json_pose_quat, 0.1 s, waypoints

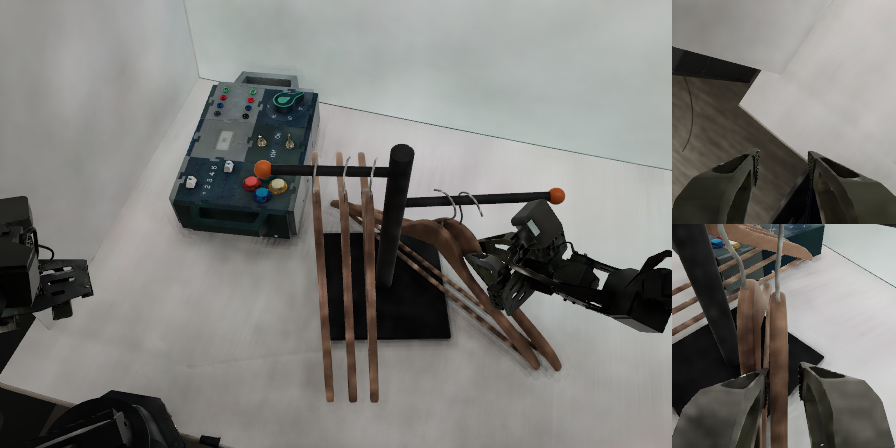R 368 -144 141, 52 68 -52, 79 -61 0, 21. L 153 440 184, 5 30 -95, 50 -83 -24, 39. Camera -88 5 835, 56 8 -82, 14 -99 0
{"right": {"position": [0.368, -0.144, 0.141], "rotation": [0.216, -0.782, -0.384, -0.442], "gripper": 0.021}, "left": {"position": [0.153, 0.440, 0.184], "rotation": [0.140, -0.956, -0.252, -0.062], "gripper": 0.039}}

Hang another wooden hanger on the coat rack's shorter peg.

{"right": {"position": [0.367, -0.143, 0.141], "rotation": [0.220, -0.778, -0.391, -0.440], "gripper": 0.020}, "left": {"position": [0.153, 0.440, 0.183], "rotation": [0.139, -0.956, -0.251, -0.062], "gripper": 0.040}}
